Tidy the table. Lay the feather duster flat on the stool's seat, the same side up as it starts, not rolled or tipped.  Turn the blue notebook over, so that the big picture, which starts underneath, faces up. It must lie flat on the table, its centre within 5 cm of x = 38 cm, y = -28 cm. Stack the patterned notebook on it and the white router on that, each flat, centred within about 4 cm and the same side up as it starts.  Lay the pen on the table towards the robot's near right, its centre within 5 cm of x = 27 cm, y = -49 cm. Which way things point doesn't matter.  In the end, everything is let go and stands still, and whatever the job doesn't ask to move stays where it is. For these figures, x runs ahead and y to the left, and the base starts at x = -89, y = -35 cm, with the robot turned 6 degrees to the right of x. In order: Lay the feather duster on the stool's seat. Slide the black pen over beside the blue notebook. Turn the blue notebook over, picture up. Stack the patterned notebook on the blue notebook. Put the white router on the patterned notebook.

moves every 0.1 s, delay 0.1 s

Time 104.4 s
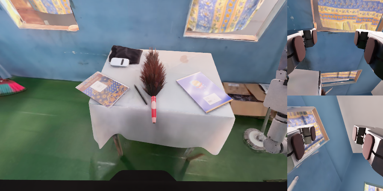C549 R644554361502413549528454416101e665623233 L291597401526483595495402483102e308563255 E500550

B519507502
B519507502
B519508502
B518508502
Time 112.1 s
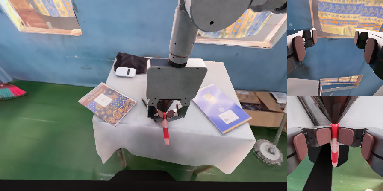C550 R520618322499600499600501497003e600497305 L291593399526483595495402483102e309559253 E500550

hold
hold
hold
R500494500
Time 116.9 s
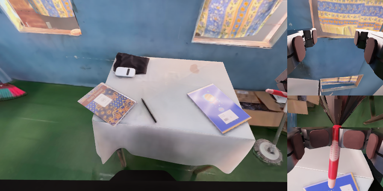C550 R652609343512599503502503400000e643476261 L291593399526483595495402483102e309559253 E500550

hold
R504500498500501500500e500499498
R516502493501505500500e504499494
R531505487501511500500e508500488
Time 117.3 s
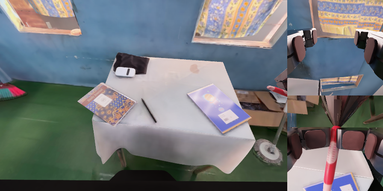C550 R653610343512599503500503400000e643476260 L291593399526483595495402483102e309559253 E500550

R544509479502517501500e512501483
R556512470502521502500e515501477
R564515460502524503500e517502474
R568519451503528503500e519503470
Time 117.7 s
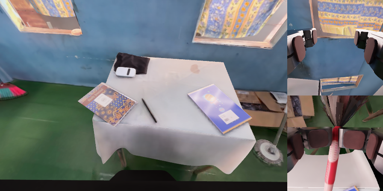C550 R673614333511599503474506404000e648476253 L291593399526483595495402483102e309559253 E500550

R568523442503531503500e519505467
R565527434502532504500e519507467
R561531426502533504500e519509467
R554534421502533504500e517510467
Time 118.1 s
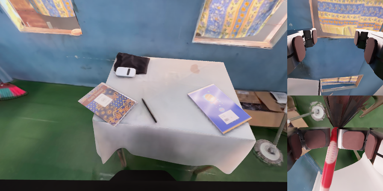C550 R701624307508600503434507426000e656478240 L292593399526483595495402483102e309559253 E500550

R545536417501532504500e516511468
R536536419500530503500e515512472
R527536421500528503500e513512474
R518533426500525503500e511512477
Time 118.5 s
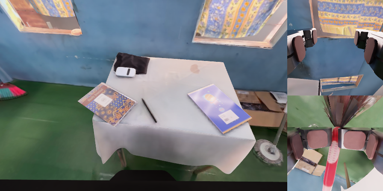C550 R720638273504600502407505463000e662482227 L292593399526483595495402483102e309559253 E500550

R511529434499522503500e510511481
R507524446499518502500e508510486
R503519460499513502500e506507490
R500511477499507501500e504505494
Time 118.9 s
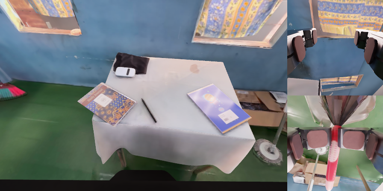C550 R724649248501600500400501493000e666486220 L292593399526483595495402483102e309559253 E500550

R500504491e501502498
R500501498
hold
hold
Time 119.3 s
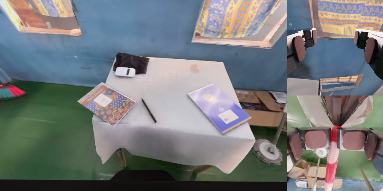C550 R723652244500600500400500497000e667487218 L292593399526483595495402483102e309559253 E500550

hold
hold
hold
R500506500
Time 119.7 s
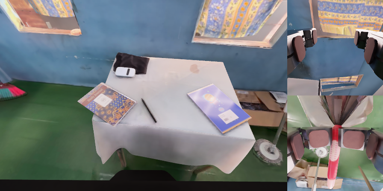C550 R723652244500600500400500497000e667487218 L292593399526483595495402483102e309559253 E500550

R500512500
R499514500
R499514499
R499514499
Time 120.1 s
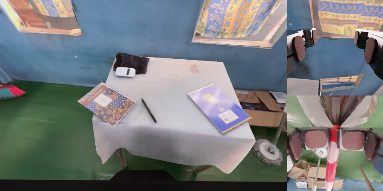C550 R724656244501600500400501497000e669489219 L292593399526483595495402483102e309559253 E500550

R499515499
R498512500
R499511500
R500513500
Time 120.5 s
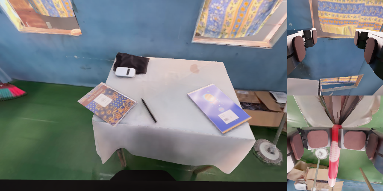C550 R724661244501600500400501497000e671492220 L292593399526483595495402483102e309559253 E500550

R499515499
R499515500
R499515500
R499515499501500501500
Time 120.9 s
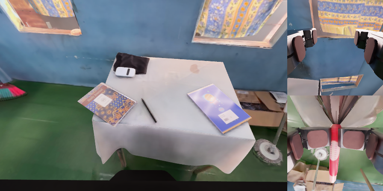C550 R724667244501600500400501497000e674495221 L292593399526483595495402483102e309559253 E500550

R499511499
R499512500
R500514500
R499510500
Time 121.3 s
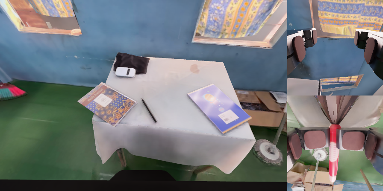C550 R723673244500600501400500497000e676498221 L292593399526483595495402483102e309559253 E500550

R499504500499500500520
R499500499499500500520
R500498500500500500532
R500497500500500500520
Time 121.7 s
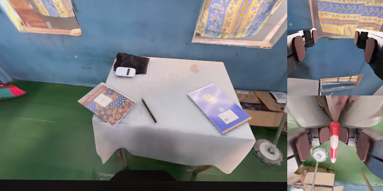C550 R723674244500600500400500497029e677499222 L292593399526483595495402483102e309559253 E500550

R500494500500500500531
R500491500500500500524
R501488500500500500540
R501486500500500500535
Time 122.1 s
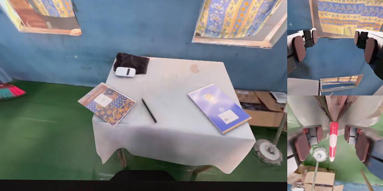C550 R723672244500600500400500497077e676497222 L292593399526483595495402483102e309559253 E500550

R501485501500500500514
R501486501
R501487500
R500487500
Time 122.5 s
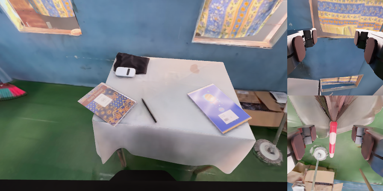C550 R723666244499600500400499497101e673494221 L292593399526483595495402483102e309559253 E500550

R500485501
R501485500
R501491500
R501497500
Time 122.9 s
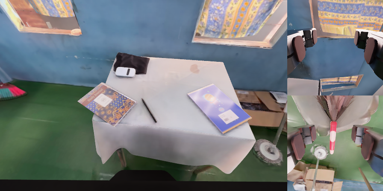C550 R723660244499600500400499497101e671492220 L292593399526483595495402483102e309559253 E500550

hold
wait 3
R501497505501499500500e499499500
R503490517501497499500e497496503
R506481534501494497500e494492508
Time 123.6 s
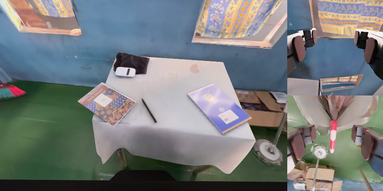C550 R723659245499600500400500496101e670491220 L292593399526483595495402483102e309559253 E500550

R506471552502490496500e491488513
R504463565503488495500e488486518
R499456578503485494500e485483523
R491452586502483494500e483483527
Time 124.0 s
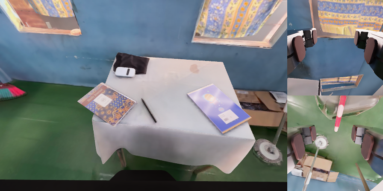C550 R725646269505600504402506481101e666486226 L292593399526483595495402483102e309559253 E500550

R480451591502482494500e481484529
R468450596502480493500e478484532
R456453595501479493500e476485535
R444457592500478494500e475488537
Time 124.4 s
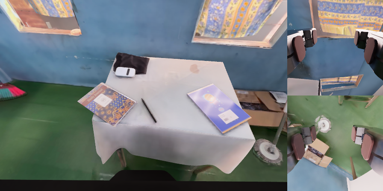C550 R715626308513599509412515455101e658479238 L291593399526483595495402483102e309559253 E500550

R434462586500479495500e475490537
R428468576499480496500e474492535
R425475566499480496500e474494534
R426481555499482497500e475496530
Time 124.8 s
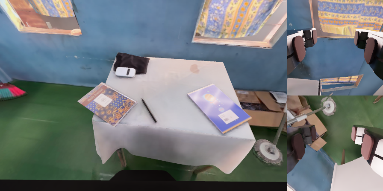C550 R688610342516598513431521430101e648475253 L291593399526483595495402483102e309559253 E500550

R431486543499485498500e478498526
R442491532499488498500e482499520
R456495521499491499500e486500515
R474497511500495500500e492500508
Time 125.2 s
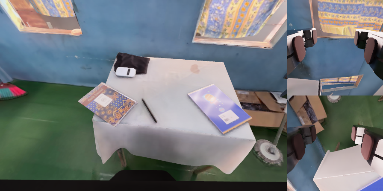C550 R661605359516598515448521417101e640474263 L291593399526483595495402483102e309559253 E500550

R491499504e497500502
hold
hold
hold
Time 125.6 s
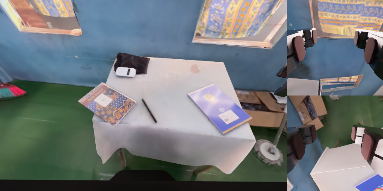C550 R657604361516598516450521416101e638474265 L291593399526483595495402483102e309559253 E500550

hold
R495500502499499499500e497500503
R481498507499496499500e493500507
R461498514499492500500e488500512
R443498518499489500500e483501517
R425499519498486499500e478503522
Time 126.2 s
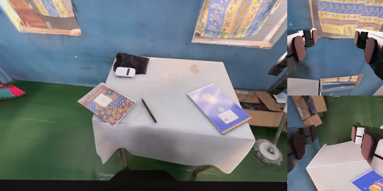C550 R646604364515598515457521412101e634475269 L291593399526483595495402483102e309559253 E500550

R410500517498483499500e474505526
R396502513497481501500e470507528
R387505503496480501500e466510530
R378507492496479502500e463512530
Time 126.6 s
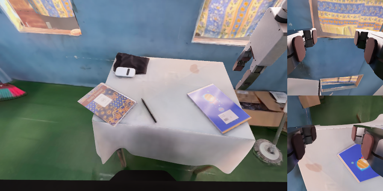C550 R606604371511598515481517403101e623477279 L291593399526483595495402483102e309559253 E500550

R374508480495479503500e461514529
R376508470494479504500e460517528
R383508460494480504500e461518525
R389506451494480505500e461519522
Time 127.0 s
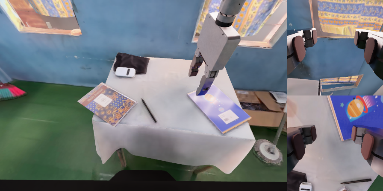C550 R555607361503599510511510401101e607483291 L291593399526483595495402483102e309559253 E500550

R399503446493482505500e464519518
R413500445493485505500e466518515
R426499448494487505500e472516511
R443498455495489504500e478513508
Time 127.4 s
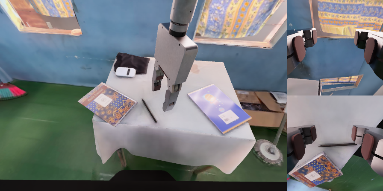C550 R515607340494600500534502406101e593490298 L291593399526483595495402483102e309559253 E500550

R460497466496492503500e484509505
R477498480498496502500e492505503
R491500492e499502501
R499500498
